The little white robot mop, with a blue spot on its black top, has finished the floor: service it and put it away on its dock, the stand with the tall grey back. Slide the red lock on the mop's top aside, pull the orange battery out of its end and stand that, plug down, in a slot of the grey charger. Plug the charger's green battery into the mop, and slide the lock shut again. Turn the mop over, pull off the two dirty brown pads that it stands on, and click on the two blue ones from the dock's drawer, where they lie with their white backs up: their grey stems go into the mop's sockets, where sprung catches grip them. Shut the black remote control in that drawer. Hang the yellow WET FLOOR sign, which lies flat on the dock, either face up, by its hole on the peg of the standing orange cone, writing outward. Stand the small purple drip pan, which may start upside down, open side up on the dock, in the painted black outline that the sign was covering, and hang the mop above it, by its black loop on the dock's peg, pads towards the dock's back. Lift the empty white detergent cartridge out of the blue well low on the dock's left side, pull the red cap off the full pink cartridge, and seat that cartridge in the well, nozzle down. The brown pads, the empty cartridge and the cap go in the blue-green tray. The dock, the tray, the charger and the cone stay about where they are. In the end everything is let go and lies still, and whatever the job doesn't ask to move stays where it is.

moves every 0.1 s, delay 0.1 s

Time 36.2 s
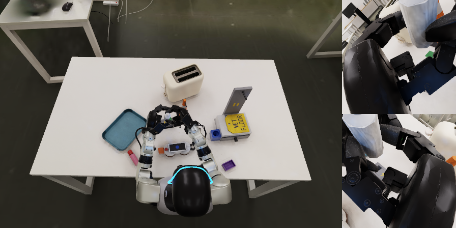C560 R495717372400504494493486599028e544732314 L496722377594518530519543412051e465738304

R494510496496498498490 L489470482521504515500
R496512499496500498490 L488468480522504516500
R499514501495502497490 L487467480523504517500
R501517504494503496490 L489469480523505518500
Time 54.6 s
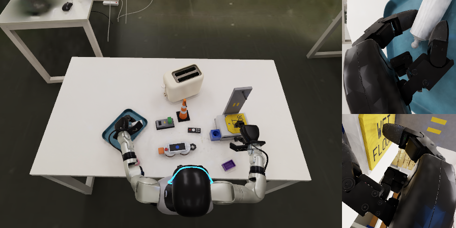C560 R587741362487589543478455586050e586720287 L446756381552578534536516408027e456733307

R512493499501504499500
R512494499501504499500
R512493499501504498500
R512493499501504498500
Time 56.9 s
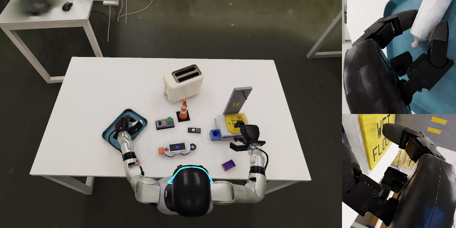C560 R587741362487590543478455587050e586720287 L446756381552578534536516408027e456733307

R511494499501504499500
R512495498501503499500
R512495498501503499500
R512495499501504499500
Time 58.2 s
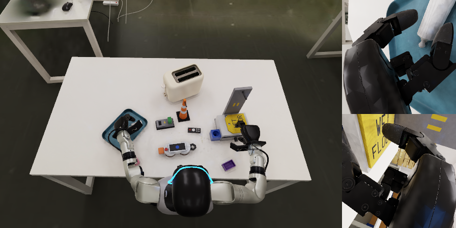C560 R588740362489589544479455587050e586720286 L446753380553578534535516408037e456733307

R517494498501505497500 L498489497501500499505
R515494498501505498500 L498491497501500499505
R514494498501505498500 L498491497
R513494499501504498500 L498491497
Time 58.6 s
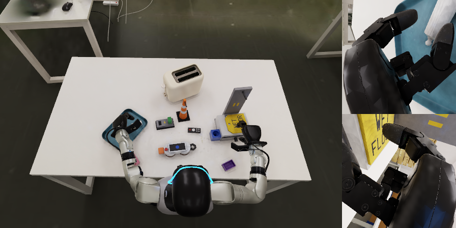C560 R589740362490589544480455587050e586720286 L445749380553577535535517408038e455733306

R512494499501504498500 L498493498
R513494498501504498500 L498494497501500500500
R513495498501504498500 L498493497
R512495498501503498500 L498493498
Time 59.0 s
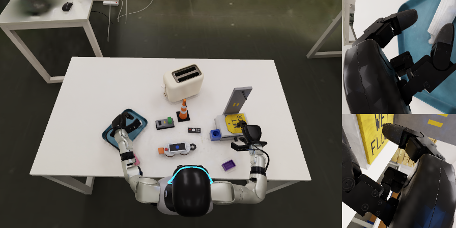C560 R589740362490589544480455587050e586720286 L445746380553577535535518408039e454732306

R513494498501504498500 L498496498
R513494498501504498500 L499499499
R513494499501504498500 L499499499
R512494499501504498500
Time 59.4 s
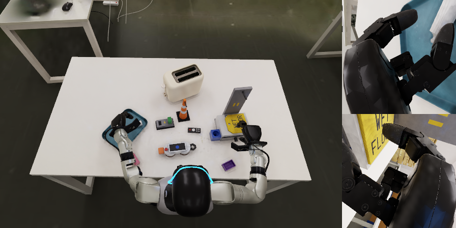C560 R589740362490589544480455587050e586720286 L445745379553577535534519408039e454732306

R512494498501504498500
R512494498501504498500
R512495498502503498500
R513495498502504498500
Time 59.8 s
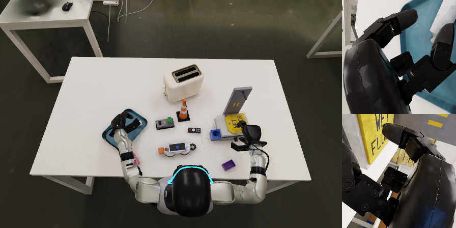C560 R589740362490589544480455587050e586720286 L445745379553577535535518408039e454732306

R513495498501504498500
R513495498501504499500
R512494499501504499500
R512494499501504499500
R512494499501504499500
R512494499501504499500
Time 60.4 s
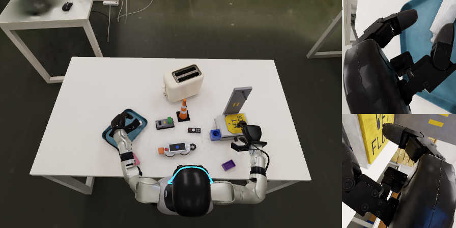C560 R590740362491589544480455587050e586720286 L444745379553577535535518408039e454732306

R512494499502504499500
R512494499502504499500
R512494499502504499500
R512494499501504499500
R512494499501504499500
R510496499501503499500
R509496498
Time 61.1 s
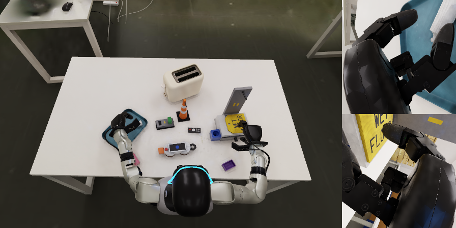C560 R590740362491589545481454587050e586720286 L444745379553577535535518408039e454732306

R509496498
R508496499
R507496499
R507496499
R506497501
R505499503
R505501504501501499500
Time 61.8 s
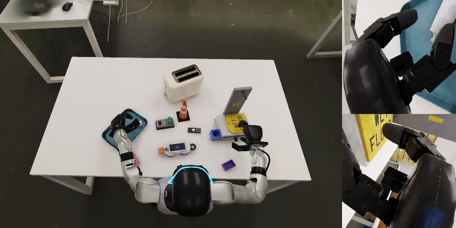C560 R591739362491589545481454587050e586720286 L444745379553577535535518408039e454732306

R505505503
R505506503
R504505502
R505504500
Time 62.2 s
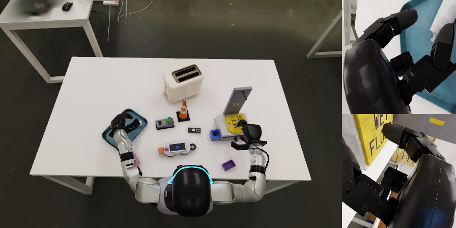C560 R590741364491588546481453586050e586720288 L444745379553577535535518408039e454732306

R506504499
R505504499
R505504499
R505503499
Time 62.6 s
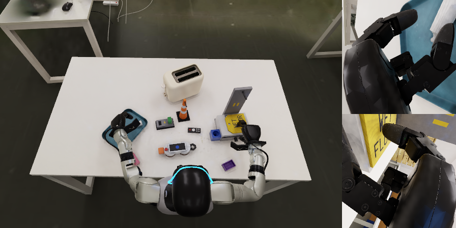C560 R590743364491589546481454587050e585721289 L444745379553577535535518408039e454732306

R506503499
R506504499
R506505499
R506506498
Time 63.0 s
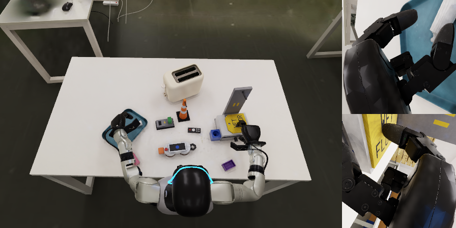C560 R590743364491588547481452586050e585721289 L444745379553577535535518408039e454732306

R505507497
R505509497
R500500500500500500500
hold
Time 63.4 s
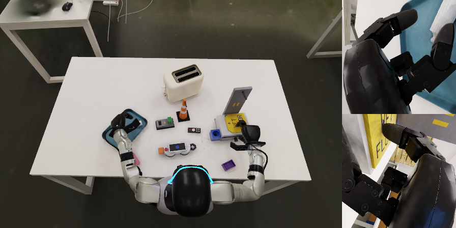C560 R590743365491587549481451585050e585721289 L444745379553577535535518408039e454732306

hold
R502501499
R503503499
R503505499
R503505495
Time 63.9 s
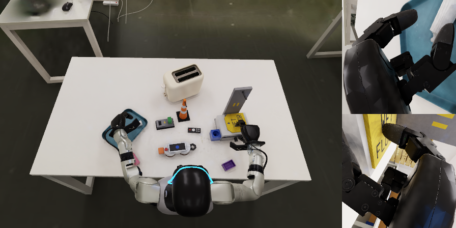C560 R589743365491587548480451585050e585722289 L444745379553577535535518408039e454732306

R504505491
R504504488
R505504487
R506504487
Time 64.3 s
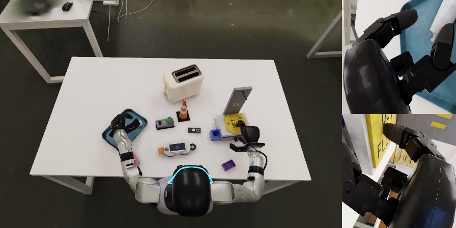C560 R589744363490586550480449584051e585722288 L444745379553577535535518408039e454732306

R507504486
R507504486
R507504486
R507504487
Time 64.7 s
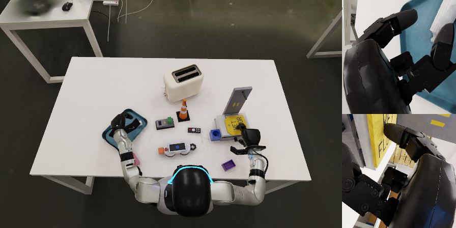C560 R589744360490586550479449584052e585722284 L444745379553577535535518408039e454732306

R507504487498502499500
R507504490498502499500
R507504489497502499500
R507504489497502499500
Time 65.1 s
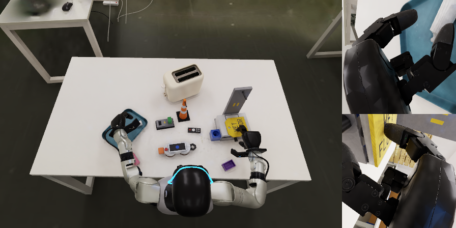C560 R589744357490586550480449583052e585721281 L444745379553577535535518408039e454732306

R507504489497502499500
R507504493497502499500
R507504495497502499500
R507504495497502499500
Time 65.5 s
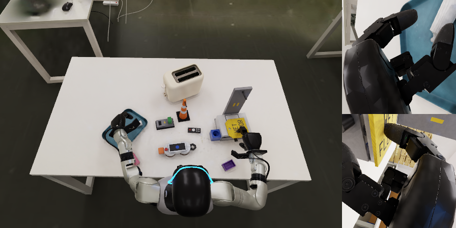C560 R590744355490586550480449583052e586721280 L444745379553577535535518408039e454732306

R507504495497502499500
R507504495497502499500
R507504495497502499500
R507504495497502499500
R506504497498502499500
R504504498
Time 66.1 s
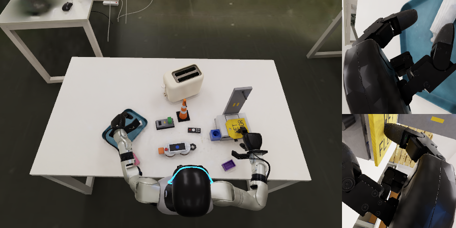C560 R590744355490586550480449584052e586721279 L444745379553577535535518408039e454732306

R504503498
R503503498
R503503498
R503503499
R503503499
R503503499
R503503499
R503503499
R503503499
R503501498
R502499497
R502496497501501501500
R502494497502501502500
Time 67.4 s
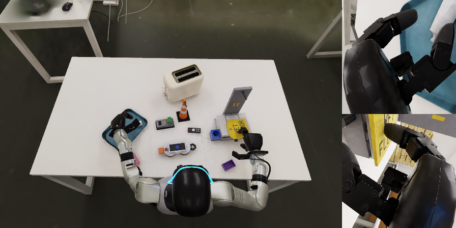C560 R591744354490586550480449584052e586721279 L444745379553577535535518408039e454732306

R501494501509502505496
R499494505514503508500
R499494509519503510492
R500492510520503510493
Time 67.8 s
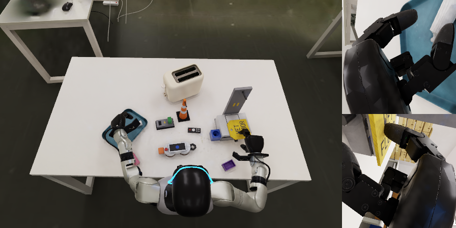C560 R592745354487582556488443581052e585723278 L444745379553577535535518408039e454732306

R498491511522503510489
R497492511522502510491
R496493511520502509485
R496496509517501508488
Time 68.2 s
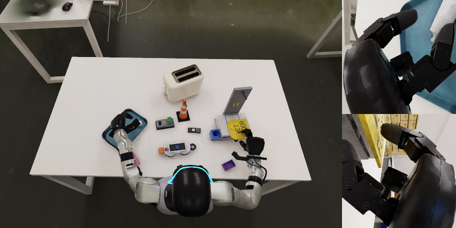C560 R593744357483566573500425567040e581727281 L444745379553577535535518408039e454732306

R495496508512500505484
R495496507507499503488
R494495505504498501472
R494495504504498501477
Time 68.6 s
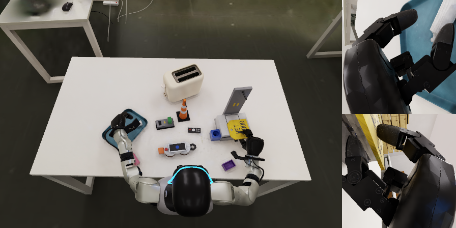C560 R593744359481556580506419558021e580729285 L444745379553577535535518408039e454732306

R494497502502497500486
R494498502502497500491
R494498502501498500491
R494497502501498500491
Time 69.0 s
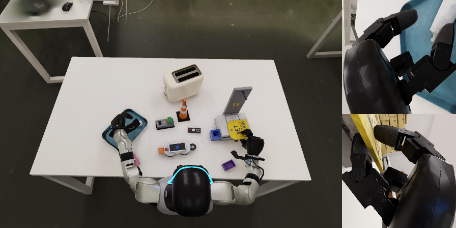C560 R593744359481555581506418557013e580729285 L444745379553577535535518408039e454732306

R494497502
R494498502
R494497502502497500491
R494498502502497500491
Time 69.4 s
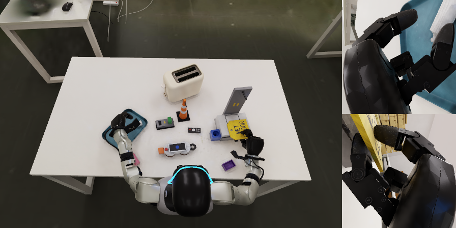C560 R593744359481555581506418557013e580729285 L444745379553577535535518408039e454732306

R494498502
R494497502
R494497502
R494497502
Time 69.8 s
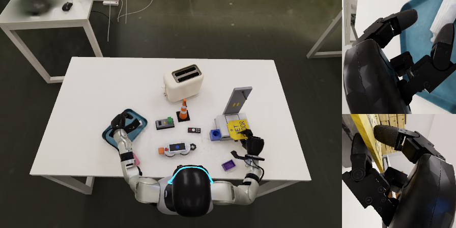C560 R593744359481555581506418557013e580729286 L444745379553577535535518408039e454732306

R494497502
R494497502
R494497502
R494497502
R494497502
R494497502
R494497502
R494498502
R495498501
R497499501
R498499501
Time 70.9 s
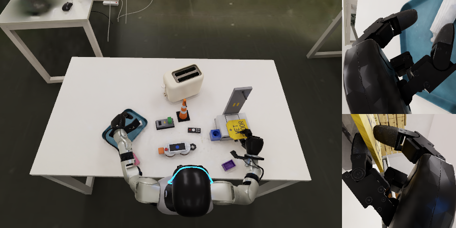C560 R592743359480554582505417556012e580729286 L444745379553577535535518408039e454732306

hold
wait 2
R499497499501500501492 L503497496501502501500
R500495499503500501492 L505493493502504503500
R500488498507500502492 L510482485505508507500
